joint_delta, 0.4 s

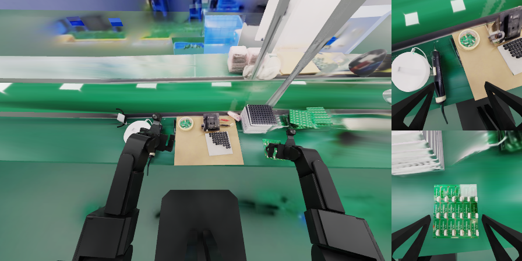R joints 8 18 -14 -86 -19 8 55, 447 -392 27, 47 -4 -88, -12 -99 -2, 99. L joints -7 -8 -4 110 9 -8 -69, 468 178 133, 55 -15 -82, -26 -96 0, 99. Torso joints 20. Base. Camera 216 27 632, 50 0 -87, 0 -100 0

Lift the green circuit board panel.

R492500502518501505491500 B500500500
